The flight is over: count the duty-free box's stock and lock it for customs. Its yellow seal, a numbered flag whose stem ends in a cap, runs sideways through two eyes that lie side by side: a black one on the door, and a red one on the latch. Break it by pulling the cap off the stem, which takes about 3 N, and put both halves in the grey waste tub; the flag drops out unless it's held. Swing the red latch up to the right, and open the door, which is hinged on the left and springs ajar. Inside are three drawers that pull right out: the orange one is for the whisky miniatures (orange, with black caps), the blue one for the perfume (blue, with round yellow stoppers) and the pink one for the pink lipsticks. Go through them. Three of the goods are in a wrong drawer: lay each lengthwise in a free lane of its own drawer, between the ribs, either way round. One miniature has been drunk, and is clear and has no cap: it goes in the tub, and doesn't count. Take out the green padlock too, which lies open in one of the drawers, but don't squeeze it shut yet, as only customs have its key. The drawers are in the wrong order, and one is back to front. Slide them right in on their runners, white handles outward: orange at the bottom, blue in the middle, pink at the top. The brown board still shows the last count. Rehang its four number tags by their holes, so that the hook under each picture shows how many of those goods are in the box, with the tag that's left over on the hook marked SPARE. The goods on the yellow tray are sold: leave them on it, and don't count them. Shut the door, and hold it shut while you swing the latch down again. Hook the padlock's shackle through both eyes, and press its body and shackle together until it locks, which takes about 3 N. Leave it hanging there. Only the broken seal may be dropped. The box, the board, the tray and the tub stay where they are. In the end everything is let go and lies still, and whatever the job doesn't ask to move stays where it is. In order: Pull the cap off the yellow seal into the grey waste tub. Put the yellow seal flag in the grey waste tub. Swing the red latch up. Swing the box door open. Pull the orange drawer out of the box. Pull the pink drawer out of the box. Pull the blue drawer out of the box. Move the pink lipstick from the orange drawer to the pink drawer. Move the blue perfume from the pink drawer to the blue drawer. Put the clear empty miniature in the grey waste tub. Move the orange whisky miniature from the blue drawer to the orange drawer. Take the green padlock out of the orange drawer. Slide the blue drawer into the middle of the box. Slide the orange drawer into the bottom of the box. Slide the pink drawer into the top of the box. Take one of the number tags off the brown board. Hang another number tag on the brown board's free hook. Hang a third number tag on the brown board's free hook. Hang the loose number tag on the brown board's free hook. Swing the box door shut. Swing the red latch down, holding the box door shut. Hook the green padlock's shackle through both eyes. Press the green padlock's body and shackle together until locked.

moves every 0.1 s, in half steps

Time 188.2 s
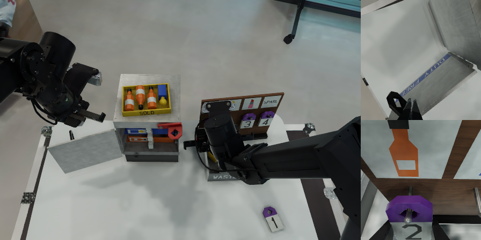C555 R525673362490562578599500512034 L446646348509597522593500464000

R500492502494502502490
R502494502
R504496496496500500490
R505496490494500500490
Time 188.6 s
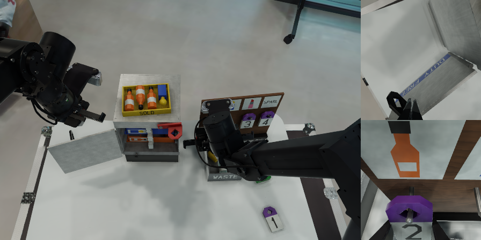C555 R525673361490564576599500512034 L446646348509597522593500464000

R503492490
R502490492
R502490492
R503490490
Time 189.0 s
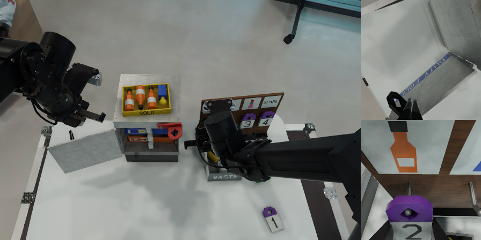C555 R525672360490565575599501512034 L446646348509597522593500464000

R503492490
R503492490502502500490
R503492484
R505492482
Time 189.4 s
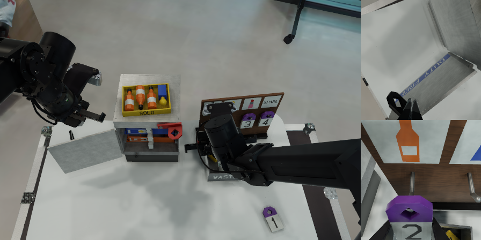C555 R525671357490565575599501513034 L446646348509597522593500464000

R505494482
R503496480
R503494490
R502492498
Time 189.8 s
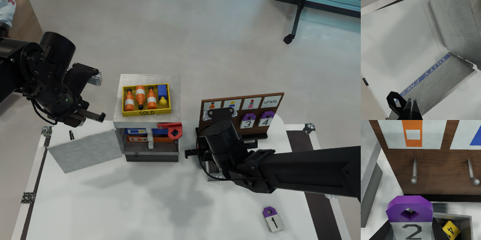C555 R525671353490565575599501513034 L446646348509597522593500464000

R504494502
R504494502
R502494502
R504494502
R502496502
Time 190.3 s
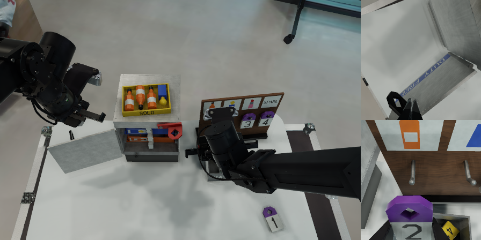C555 R525671353491565576599501512034 L446646348509597522593500464000

hold
hold
hold
R510498501500498502490
R520496499500494502490
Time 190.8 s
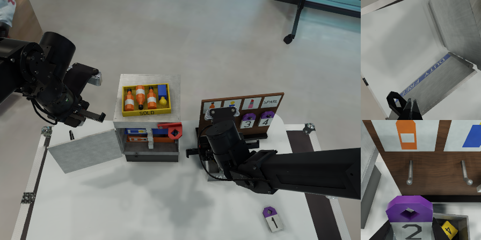C555 R527670353490564576599501512034 L446646348509597522593500464000

R540498502500494502490
R552500505500494500490
R550502509500498498490
R540502510500500498490
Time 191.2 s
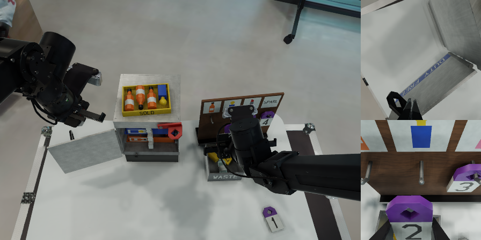C555 R537670355491564576599501511034 L446646348509597522593500464000

R518502505
hold
R496500500
R496500500
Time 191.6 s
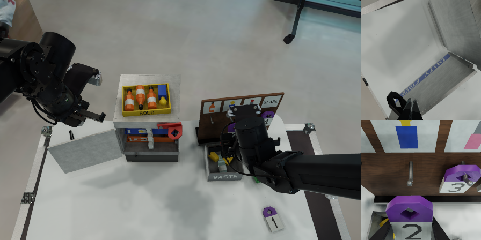C555 R539670355491564576599501511034 L446646348509597522593500464000

hold
hold
hold
hold
R498502508
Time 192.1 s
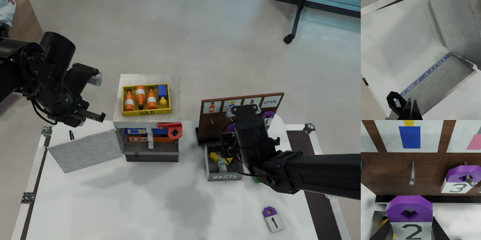C555 R538670355490564576599501512034 L446646348509597522593500464000

R495504516498500502490
R495502522
R497502522498502504490
R499506518
